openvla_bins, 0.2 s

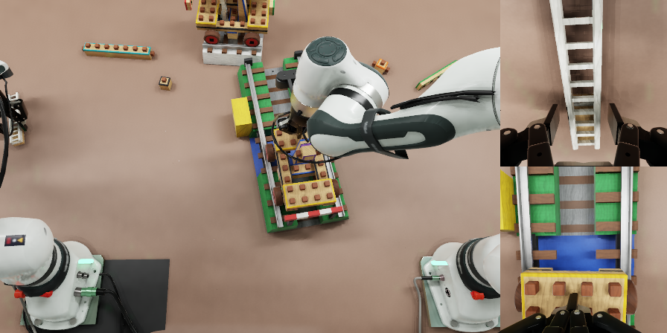R 130 -87 978, -2 33 94, 99 -15 7, 0. L -725 -113 1135, 9 63 77, 96 -26 9, 55. Camera 1035, -1 -35 -94

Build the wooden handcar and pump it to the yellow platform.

128 125 121 128 128 128 0 128 128 128 127 128 128 160
